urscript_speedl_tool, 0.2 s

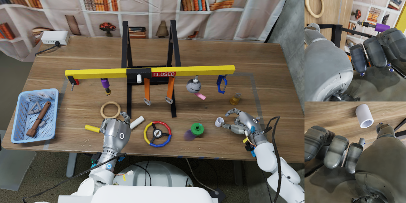R 340 937 437, -51 80 32, -54 -1 -84, 36, tips -57 -138 237, -56 -183 236, -27 -142 137, -6 -144 132, 16 -145 128. L -146 803 356, -44 62 65, 35 -55 76, 79, tips -59 125 228, -60 218 228, -21 153 128, -1 156 123, 20 157 118. Camera 1015, 0 87 50, 100 0 0

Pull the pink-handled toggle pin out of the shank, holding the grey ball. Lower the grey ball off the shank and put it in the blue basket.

speedl(in_tool([0.000, 0.000, 0.000, 0.00, 0.00, 0.00]), a=5) # right
rq_move(160) # right
set_thumb([0.000, 0.000, 0.000]) # right
set_index([0.000, 0.000, 0.000]) # right
set_middle([0.000, 0.000, 0.000]) # right
set_ring([0.000, 0.000, 0.000]) # right
set_little([0.000, 0.000, 0.000]) # right
speedl(in_tool([-0.076, 0.054, -0.064, -0.32, 0.10, 0.29]), a=5) # left
rq_move(36) # left
set_thumb([0.000, 0.000, 0.000]) # left
set_index([0.000, 0.000, 0.000]) # left
set_middle([0.000, 0.000, 0.000]) # left
set_ring([0.000, 0.000, 0.000]) # left
set_little([0.000, 0.000, 0.000]) # left
